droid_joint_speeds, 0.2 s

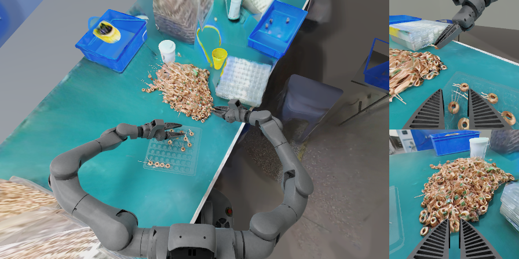R joints 1 -53 -49 -87 52 -38 35, 691 -112 62, 48 67 -56, 78 -62 -8, 18. L joints -61 62 147 -98 -76 -15 -32, 555 84 50, 29 -81 -50, -94 -34 0, 49. Camera 51 5 1143, 42 0 -91, 3 -100 1

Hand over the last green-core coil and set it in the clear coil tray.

[-0.45, -0.25, 0.59, -0.57, 1.07, -0.51, -0.80, 0.95, -0.22, 0.16, 0.03, -0.40, -0.03, 0.10, 0.25, 0.58]
